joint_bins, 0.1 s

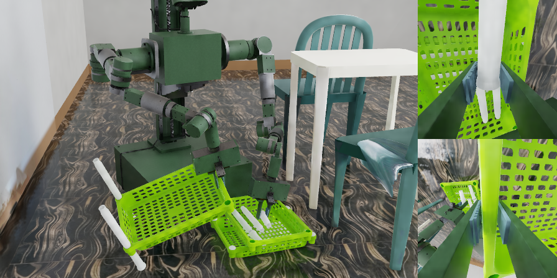R joints -5 83 -10 -38 114 82 42, 599 -159 400, -18 26 -95, -26 -94 -21, 20. L joints -112 -96 132 -76 -20 85 -30, 496 94 155, 3 -25 -97, -24 -94 23, 28. Camera 1907 -905 1111, -83 44 -34, 47 88 0

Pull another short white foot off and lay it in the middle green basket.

128 128 128 128 128 128 128 0 128 128 128 128 128 128 128 1
